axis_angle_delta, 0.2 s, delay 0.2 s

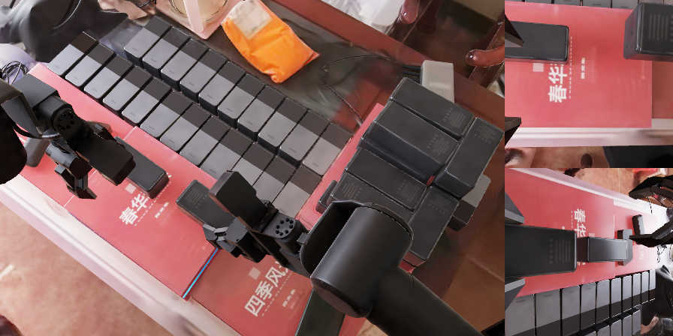R 426 165 195, 27 65 -71, 93 -37 1, 54. L 445 382 195, -6 -16 -99, -94 35 0, 69. Camera 207 55 994, 37 10 -92, 25 -97 0

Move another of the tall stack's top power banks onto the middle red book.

right position: -1.2 4.0 -6.5; rotation: 0.27 0.25 0.93 1.3; gripper: 1.3
left position: 0.0 0.0 0.0; rotation: -0.33 -0.87 -0.36 0.1; gripper: 6.9
